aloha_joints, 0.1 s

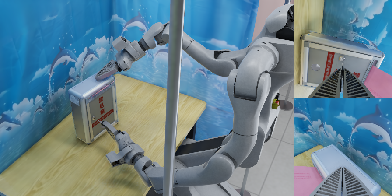R joints -53 8 -21 -95 -24 -66 43, 689 116 302, 59 58 -55, 70 -71 1, 0. L joints 94 14 -7 -69 -103 37 -30, 584 216 144, 93 -36 8, 1 24 97, 4. Camera -222 1163 1206, 42 -68 -60, -85 -53 0
[1.637, 0.250, -0.122, -1.198, -1.790, 0.647, -0.530, 0.03, -0.931, 0.140, -0.361, -1.663, -0.417, -1.148, 0.758, 0.00]

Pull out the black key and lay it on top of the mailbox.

[1.637, 0.251, -0.121, -1.193, -1.791, 0.653, -0.530, 0.00, -0.932, 0.139, -0.366, -1.654, -0.418, -1.165, 0.762, 0.00]
